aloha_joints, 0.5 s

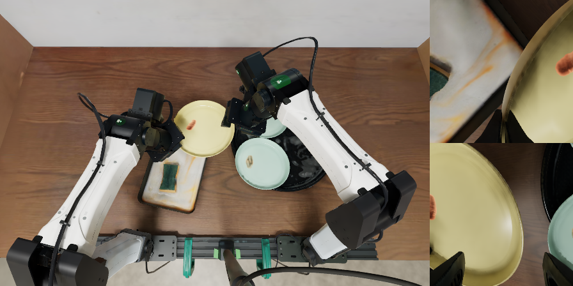R joints 29 105 98 -69 -17 41, 327 -14 188, 6 36 -93, -16 -91 -37, 59. L joints -13 82 64 -56 15 -50, 285 145 150, 21 -31 -93, 54 -75 37, 3. Camera 65 35 786, 34 0 -94, 1 -100 0
[-0.225, 1.423, 1.119, -0.981, 0.269, -0.865, 0.03, 0.508, 1.834, 1.712, -1.200, -0.302, 0.709, 0.63]

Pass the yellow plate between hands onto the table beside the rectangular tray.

[-0.160, 1.373, 1.082, -0.991, 0.276, -0.833, 0.00, 0.498, 1.771, 1.842, -1.402, -0.303, 0.708, 0.64]
